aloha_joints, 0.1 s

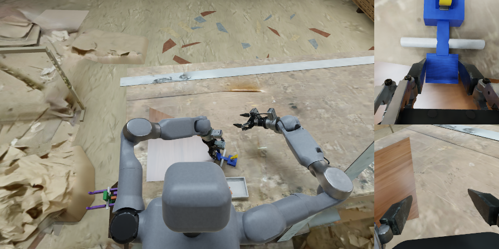R joints 33 20 -75 76 70 -10 -48, 622 -296 148, 49 69 -54, 82 -57 1, 87. L joints 142 87 -94 -75 -62 24 44, 442 -185 16, -15 -43 -89, -95 32 0, 46. Camera -113 31 1141, 57 -2 -82, 0 -100 2
[2.485, 1.515, -1.645, -1.301, -1.085, 0.410, 0.772, 0.52, 0.583, 0.341, -1.315, 1.330, 1.222, -0.172, -0.834, 0.98]

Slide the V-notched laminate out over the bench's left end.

[2.462, 1.509, -1.654, -1.313, -1.095, 0.423, 0.786, 0.00, 0.583, 0.341, -1.315, 1.330, 1.222, -0.172, -0.834, 0.98]
